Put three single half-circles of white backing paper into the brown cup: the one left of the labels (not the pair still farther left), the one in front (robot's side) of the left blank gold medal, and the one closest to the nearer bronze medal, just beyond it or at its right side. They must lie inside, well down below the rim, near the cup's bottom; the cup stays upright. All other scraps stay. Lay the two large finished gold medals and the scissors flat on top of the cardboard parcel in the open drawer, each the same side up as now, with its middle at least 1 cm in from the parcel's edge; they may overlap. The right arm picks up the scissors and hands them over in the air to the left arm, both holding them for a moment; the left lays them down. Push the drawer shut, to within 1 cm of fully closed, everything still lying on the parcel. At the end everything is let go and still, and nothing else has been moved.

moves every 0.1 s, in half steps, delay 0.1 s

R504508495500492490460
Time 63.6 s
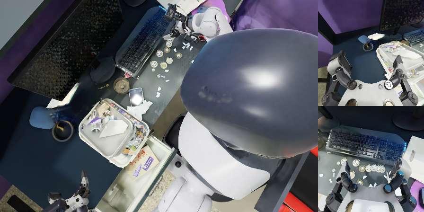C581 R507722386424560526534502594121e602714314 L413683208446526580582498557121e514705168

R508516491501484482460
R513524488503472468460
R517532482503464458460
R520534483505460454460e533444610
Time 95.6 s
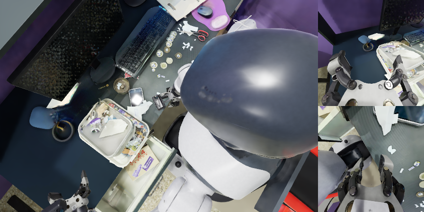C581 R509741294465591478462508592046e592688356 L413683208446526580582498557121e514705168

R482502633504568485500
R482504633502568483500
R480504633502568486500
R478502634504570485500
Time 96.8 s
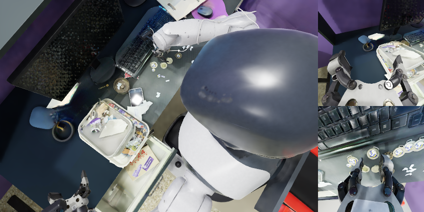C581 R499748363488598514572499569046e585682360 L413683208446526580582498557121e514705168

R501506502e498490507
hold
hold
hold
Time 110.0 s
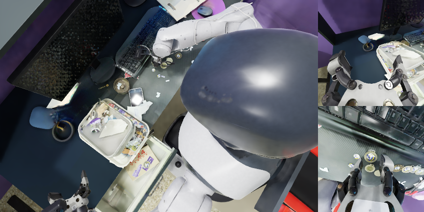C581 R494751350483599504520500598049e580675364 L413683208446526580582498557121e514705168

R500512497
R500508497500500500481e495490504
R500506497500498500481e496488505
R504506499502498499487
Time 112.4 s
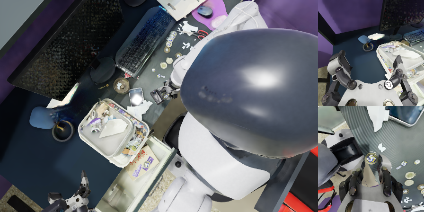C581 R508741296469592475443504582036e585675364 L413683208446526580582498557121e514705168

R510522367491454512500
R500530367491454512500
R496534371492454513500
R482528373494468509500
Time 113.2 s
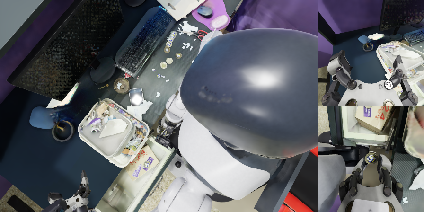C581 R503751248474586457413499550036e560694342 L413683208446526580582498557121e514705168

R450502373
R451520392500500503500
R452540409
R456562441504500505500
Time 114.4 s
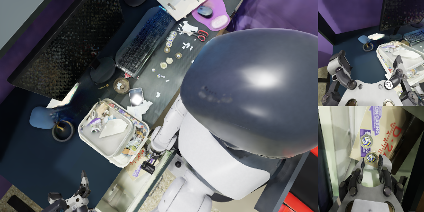C581 R485769219470586458414494550042e546703310 L413683208446526580582498557121e514705168

hold
hold
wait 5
R512476506499500498500
R521452512498500497500
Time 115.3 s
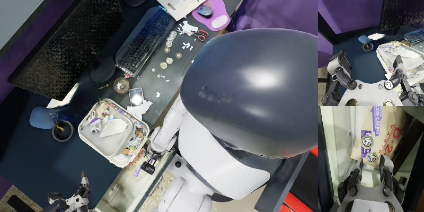C581 R486768219471586458413494549046e547703312 L413683208446526580582498557121e514705168

R534426525494500495500
R543412540494502492500
R547432572
R545456596
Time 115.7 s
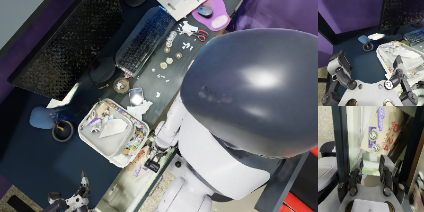C581 R495753226475586455413500549046e552701323 L413683208446526580582498557121e514705168

R549482626e584492605
R552488639e602484606
R552492646
R552488646500506500500
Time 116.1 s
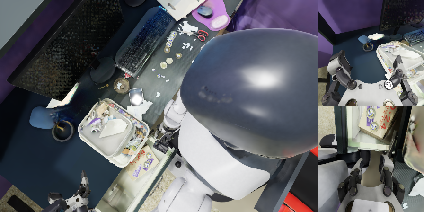C581 R504750247475586455413500549046e564699339 L413683208446526580582498557121e514705168

R539476648503522498500
R531468652508536494500
R526462648508540494508e607444550
R528462647508540494508e609438538
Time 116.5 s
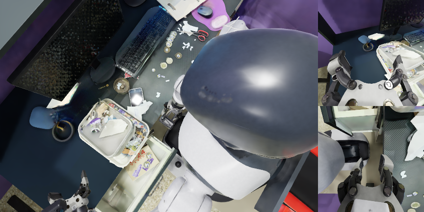C581 R511744275470587461422501562047e585688356 L413683208446526580582498557121e514705168

R539472646507542492509
R548480647507542492505
R558488647508542491507
R563492648508542491505
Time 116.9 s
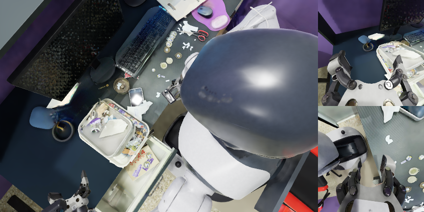C581 R520738306465590475446502584058e608670361 L413683208446526580582498557121e514705168

R566496645508540491507
R568496647508540491505
R568496644508540491507
R568496647510542490505
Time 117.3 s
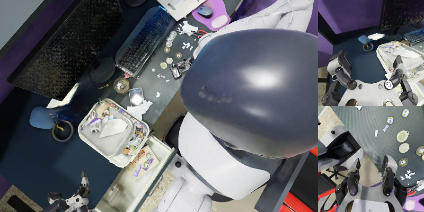C581 R531737330464592486468502595065e624652360 L413683208446526580582498557121e514705168

R565498644513550508507
R560500640516558525505
R577510632515562526507e524402459
R577510630513562528505e510430473
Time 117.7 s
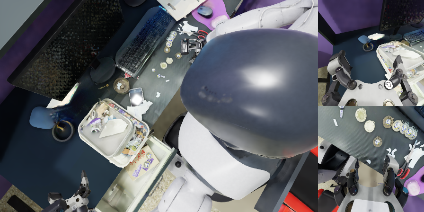C581 R542736361450586512511493599074e633633352 L413683208446526580582498557121e514705168

R579514626514558525506
R574514625513558528500
R563528600511544522500
R555540576508530514500
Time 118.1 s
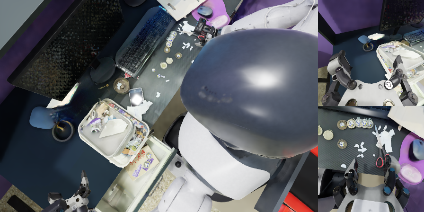C581 R555738386444572540549490587079e635628350 L413683208446526580582498557121e514705168

R536542541502516506500
R524538522
R509522506
R506510501
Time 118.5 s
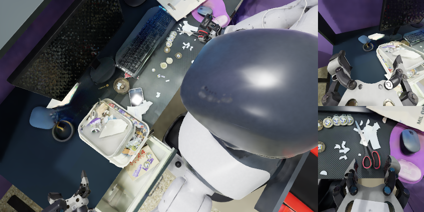C581 R560745392445570545555490583079e634632352 L413683208446526580582498557121e514705168

hold
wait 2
R502506496
R502512496
R502514496
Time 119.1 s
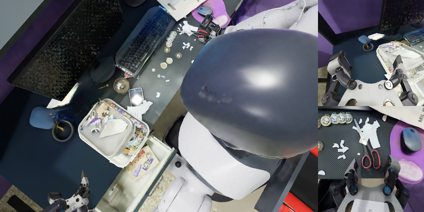C581 R560746392445570545555491583079e634633352 L413683208446526580582498557121e514705168

R502514499
R502514499
R502514499
R502512499
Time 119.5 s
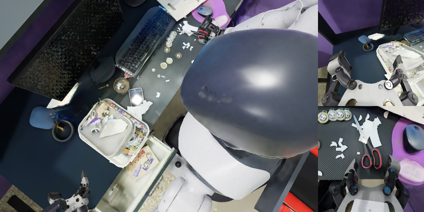C581 R560748391445570545555491583079e633635353 L413683208446526580582498557121e514705168

R500512500
R500508500500500500470
R502504499500498500470
R502502499500498500480
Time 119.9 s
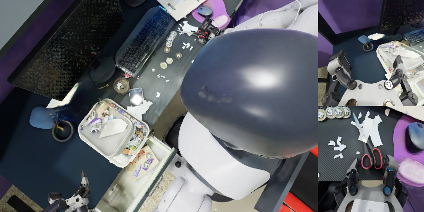C581 R560750391445570545555491583067e633636354 L413683208446526580582498557121e514705168

R502502499500500500485
R502502499500500500485
R502502499500500500485
hold
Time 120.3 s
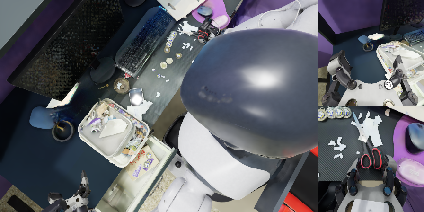C581 R560750391444570545555491583065e633636353 L413683208446526580582498557121e514705168

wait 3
R496472495499490498490 L518500521497506500493
R491444492499478498490 L535500544494512499493
R466414478503462500490 L562504576490522500482e528480461
R447404462504452502490 L580506597486528501486e528474451
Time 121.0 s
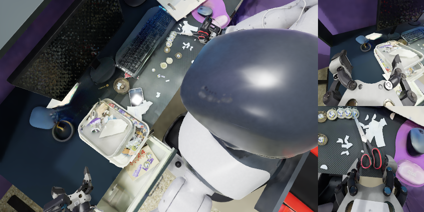C581 R559745388440572536544492589065e634631351 L417683214450527582585500552112e515705167

R423416430505448504490 L593510610482534499477
R410434413504450502490 L595506614482534499484
R398448391500448503490 L596504615482534499476
R397452390501446504490 L596504615483534500483e464472462
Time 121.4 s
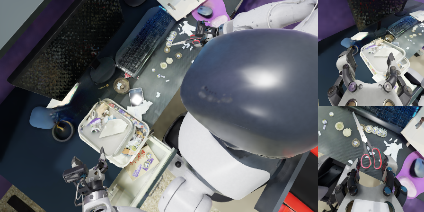C581 R545731372432572513510492599065e635625348 L435684236469538587595504532085e517701160

R400460383501444504490 L596502615484536502476e443468460
R402464379501444504490 L601508614483536500484
R405470374501446504490 L598512614483536500476
R407474370500446507490 L600516613483536500483
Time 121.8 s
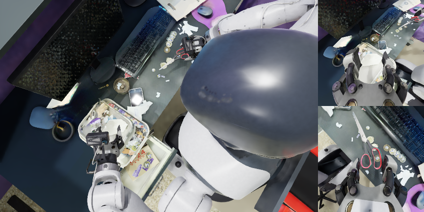C581 R527726349432572486472492596065e632633353 L454685259490548587599506509057e505696156

R418478381499452506490 L598530607483536500486e389476526
R428478397499458506490 L600542603484538502494e396480545
R446480428499470506490 L595564594482538503500
R460482453499480506490 L594572589483536500500
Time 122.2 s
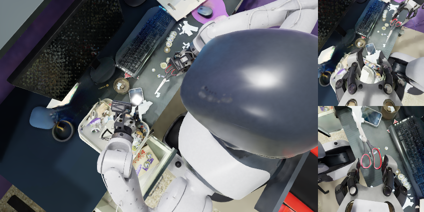C581 R514724327440572465443492582065e625649359 L473692280510558581598506484040e486694164

R478490481501492504490 L593574588484534499500
R486490495 L592574586484534499500e466518601
R494494502 L581566574487530500500e469506588
R497494502 L568558564488526501500
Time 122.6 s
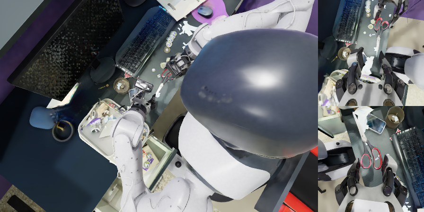C581 R510723322441571462439491578065e622654361 L491708297528567569592502461040e479698182

R497494502 L546540545493518500500
R497494502 L533526530494512499500
R497494502 L514512515497506500500e483490518
R498496501 L505504506e484488505
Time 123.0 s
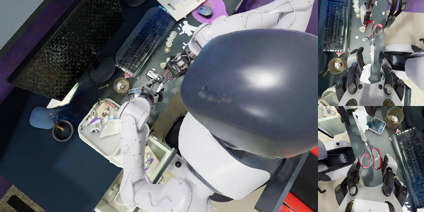C581 R510722322441571462439491578065e622654361 L499715305536570562587500451040e477699193

hold
hold
hold
L505518506500500500494
L510536513500500500494
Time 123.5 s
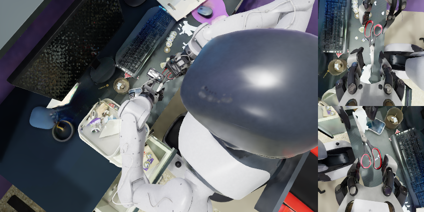C581 R510722322440571462439491578065e622654361 L499716306536570562587500450039e475698193

L514542512498500501494
L513536510
L509518506499500498467
L506508501499500498468
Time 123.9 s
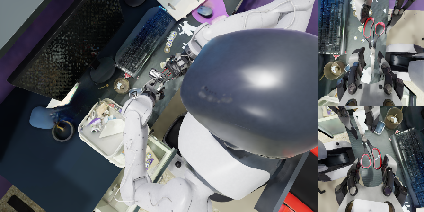C581 R510722322440571462439490578065e622654361 L501722308535571562587500451026e477699194

L503500500500502500480
L500500500500500500489
L500502500500500500489
L500500500500500500488
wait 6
R500500500499500498526
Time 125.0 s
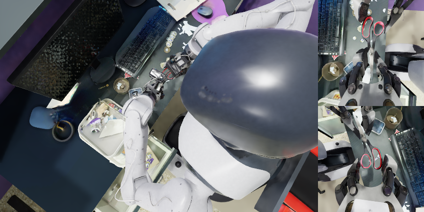C581 R510722323440571462439490578065e622654361 L502723308535571561587500450012e478700194

R500500500499500498526
R498500501500500500520
R498500504
hold
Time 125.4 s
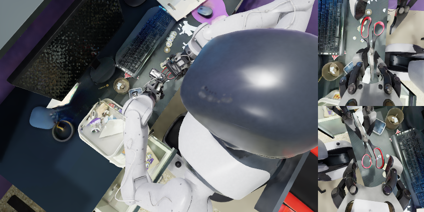C581 R510722322441571461438491578089e622654361 L501723308535571561587500450012e478700194

hold
hold
R519494516
R537488530
R569482556 L518510481
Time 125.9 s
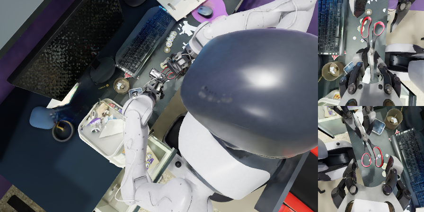C581 R513720325440570461438491578089e625648359 L501723308535571561587500450012e478700192

R588478571 L534520462500504500490
R591484574 L566538431499508498490
R582486569504504495500 L581548412500508500490
R559490548 L596554398499508498490
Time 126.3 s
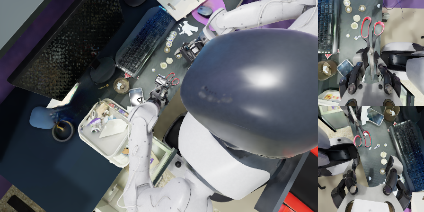C581 R526715335440569460438491578089e632633353 L509727299536571561586501448012e481700184

R540494537 L595554394498508497490
R522498516 L568548391498508497490
R509500508 L538542391498508497490e526450395
L488534387e504420392
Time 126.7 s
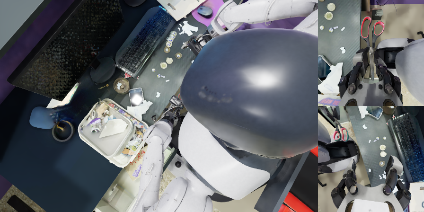C581 R533714341440571462438491578089e635627349 L524738276540570559582501443012e487692161

L451526382
L423524378
L418524374
L415526374
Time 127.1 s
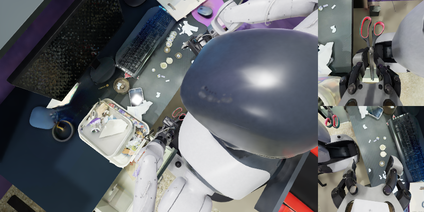C581 R533714341441571462438491578089e635626349 L512741254541569560582501443012e483668145

L416528371
L416526371
Re494492502 L416526371
Re494490502 L416526371
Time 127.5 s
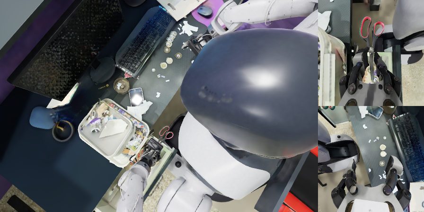C581 R533714341441571461438491578089e635626349 L494745230541569560582501443012e475643142

L419526368
L426540388e490482510
L433554408496498501490e504526495
L452572443498494504490
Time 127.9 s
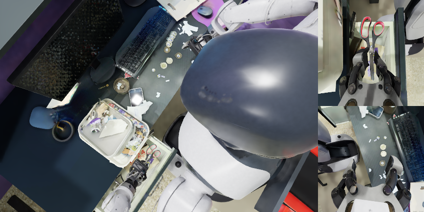C581 R533714341441571462438491578089e635625349 L481751210541570559582501442012e473636144

L463586468499492506490
L480568490502494503490
L481546502502494503490
L489518506
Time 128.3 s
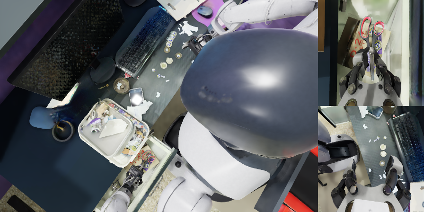C581 R533714341441571462438491578089e635625349 L474767203536572559584503445012e479650139

L495504504
hold
hold
L498504501
L498510501
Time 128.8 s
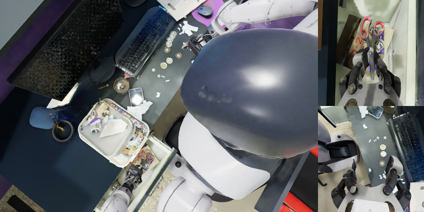C581 R533714341441571462438491578089e635625349 L474767204536572560584503446012e480653139

L500512500
L500512500
L502514499
L503512500
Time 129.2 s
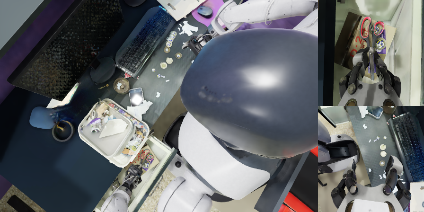C581 R533714341441571462438491578089e635625349 L473770204535572560584504446012e481656139

L503506500500500500517
L502504499500500500517
L503502498500500500514
hold
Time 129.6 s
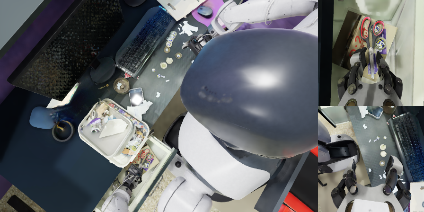C581 R533714341441571462438491578089e635625349 L473771204535572560584504446027e482657139

hold
L503502498
hold
hold
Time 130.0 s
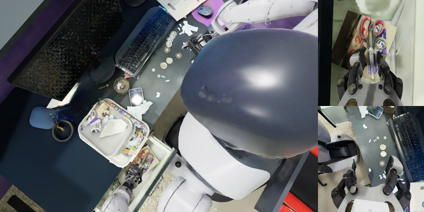C581 R533714341441571462438491578089e635625349 L473771204535572560584504446027e481656139

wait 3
L501474494
L500448490
L497418480
L500398473
L511410444496492498500
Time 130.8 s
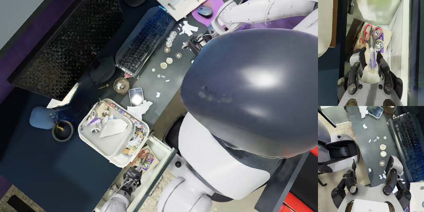C581 R533714341441571462438491578089e635625349 L472755202534571562585506447027e474639143

L519434418492482496500
L525458384489468496491
L523468370490460497491
L528476357489456496488
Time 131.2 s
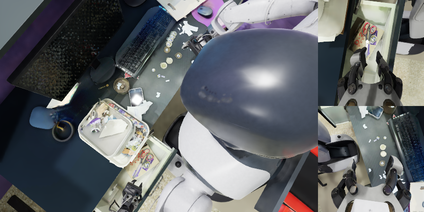C581 R533714341441571462438491578089e635625349 L475744183521572566594503466020e467621152

L523478358492456496493
L533500370493456498493
L542522383492458499500
L543550418495464496500
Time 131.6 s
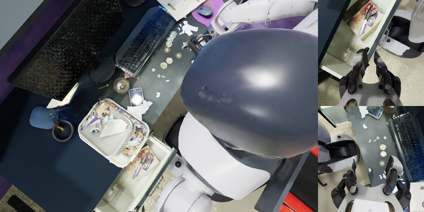C581 R533714341441571462438491578089e635625349 L479743160503575567600502493011e469623150

L533568440495472496500
L513580478499484498500
L498586494
L486568508
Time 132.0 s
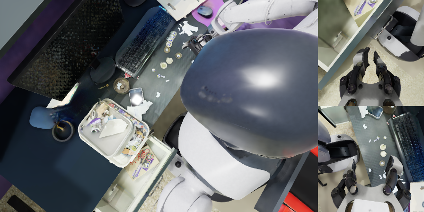C581 R533714341441571462438491578089e635625349 L485756149495577564600499509010e475636142

L484546509
L489522506
L494508505
L495502504
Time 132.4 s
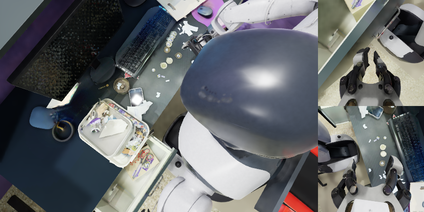C581 R533714341441571462438491578089e635625349 L483764150494576564600500510010e478642139

L497502502
L497502502
L497502502
L497500502
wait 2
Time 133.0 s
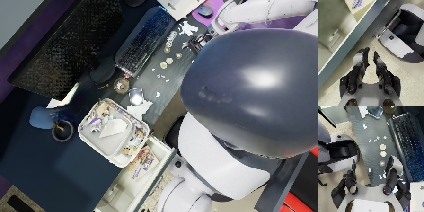C581 R533714341441571462438491578089e635625349 L483764150494576565600500510010e478642139

hold
L489500508
L478500517
L460498527
L451498534
L437498542
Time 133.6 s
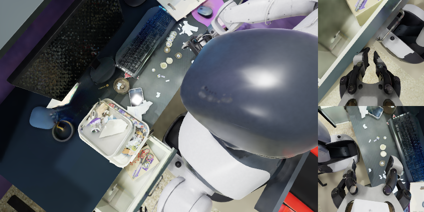C581 R533714341441571462438491578089e635625349 L478765154495577563600498510009e477641140

L422496553
L421496554
L422496553
L424496552
